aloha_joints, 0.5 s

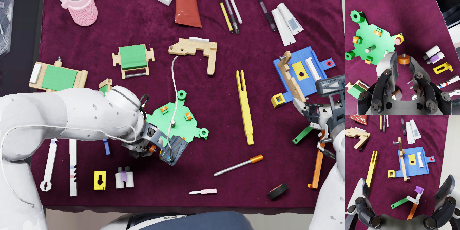R joints -93 -79 117 -118 -61 -31 70, 463 -342 196, 81 21 -55, 25 -97 1, 126. L joints -23 -76 60 -103 33 -27 1, 321 81 127, -16 -29 -94, -86 52 -1, 20. Camera 118 21 1326, 24 0 -97, 2 -100 0
[-0.397, -1.323, 1.040, -1.793, 0.574, -0.474, 0.021, 0.16, -1.615, -1.384, 2.041, -2.067, -1.065, -0.534, 1.230, 1.00]

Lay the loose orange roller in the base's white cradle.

[-0.287, -1.285, 1.006, -1.793, -0.007, -0.116, -0.241, 0.00, -1.615, -1.384, 2.041, -2.067, -1.065, -0.534, 1.230, 1.00]
